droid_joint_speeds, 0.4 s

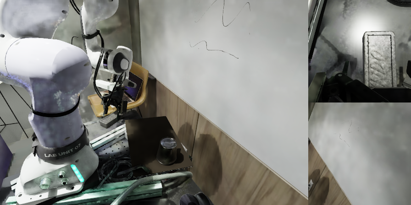R joints 41 23 11 -145 7 143 15, 178 286 32, -37 -22 -90, -50 86 0, 89. Camera 76 -414 499, 39 78 -49, 90 -44 0

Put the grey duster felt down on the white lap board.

[0.00, 0.00, 0.00, 0.00, 0.00, 0.00, 0.00, 0.00]
